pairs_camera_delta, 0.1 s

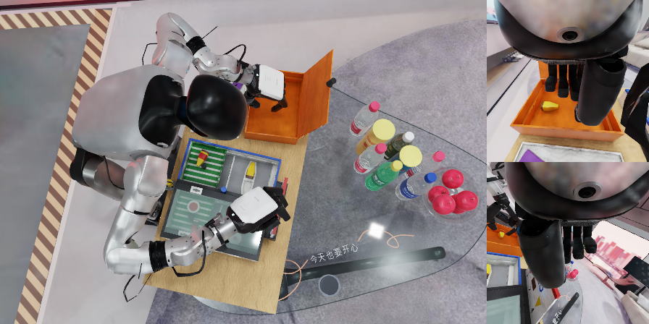R 91 135 1084, 52 32 79, 59 -81 -6, 37, tips 6 86 207, -10 173 199, -14 78 131, -32 79 122, -52 87 115. L 68 -174 1295, -18 62 77, -98 -20 -7, 37, tips -56 -91 194, -71 -176 185, -50 -79 119, -66 -79 108, -83 -83 96. Camera 1457, 0 -27 -96

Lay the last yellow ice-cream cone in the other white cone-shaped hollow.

R: position x=+0 y=+0 z=+0 grip=+4 thumb thumb_x=+0 thumb_y=+1 thumb_z=+0 index index_x=+0 index_y=-1 index_z=+0 little little_x=+0 little_y=+0 little_z=+0 | L: position x=+17 y=-23 z=-3 rotation rx=+2.4 ry=+2.7 rz=-1.3 grip=+1 thumb thumb_x=+0 thumb_y=-1 thumb_z=+0 index index_x=+0 index_y=+0 index_z=+0 middle middle_x=+0 middle_y=+0 middle_z=+0 ring ring_x=+0 ring_y=+0 ring_z=+0 little little_x=+0 little_y=+0 little_z=+0
